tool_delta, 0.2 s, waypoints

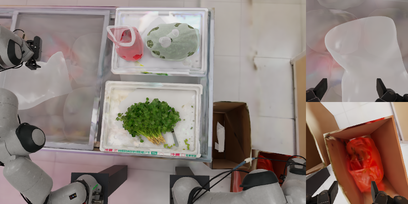R 647 1386 -229, -1 100 0, 92 1 -40, 62. L -737 1178 441, 1 100 0, 1 0 -100, 89. Camera 1403, -8 98 16, 100 8 0

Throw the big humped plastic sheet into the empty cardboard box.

R500500500500500500501 L503498529500500500500
